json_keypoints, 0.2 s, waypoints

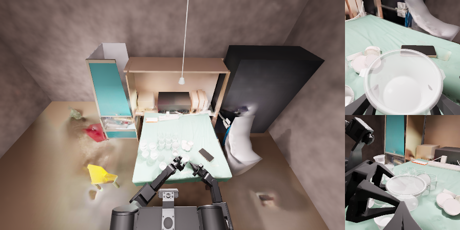R 428 -184 183, 71 70 1, 70 -71 0, 0. L 472 -132 153, 63 -71 -31, -74 -67 2, 58. Camera -76 -3 1305, 69 -2 -72, -1 -100 2
{"right": {"points": [342.4, -267.9, 181.2, 421.0, -176.6, 182.8, 435.0, -190.9, 182.7]}, "left": {"points": [396.1, -47.0, 189.8, 443.3, -158.4, 154.0, 501.2, -105.9, 152.3]}}

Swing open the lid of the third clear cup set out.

{"right": {"points": [342.7, -267.5, 181.2, 421.3, -176.3, 182.9, 435.3, -190.6, 182.8]}, "left": {"points": [396.3, -47.0, 189.9, 444.1, -157.7, 153.7, 500.5, -106.6, 152.1]}}
